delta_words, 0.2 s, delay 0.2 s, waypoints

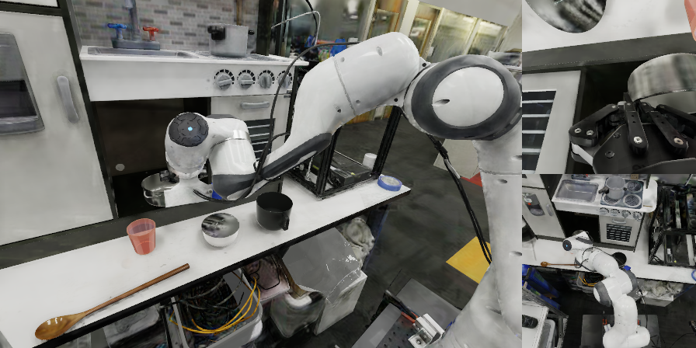R -204 404 660, -25 72 65, -93 0 -37, 6. Camera 585, 4 48 88, 100 -8 0

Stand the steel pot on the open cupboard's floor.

R left 66 down 31 away 87 tipaway 2 ccw 1 tipright 1 close 6
